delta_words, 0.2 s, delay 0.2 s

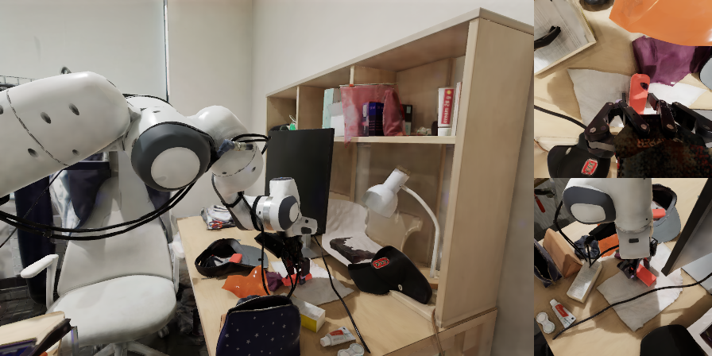R 108 451 812, 18 98 10, -50 1 86, 55. Camera 469, 0 14 99, 100 -2 0

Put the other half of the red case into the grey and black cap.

R away 1 tipaway 1 close 44
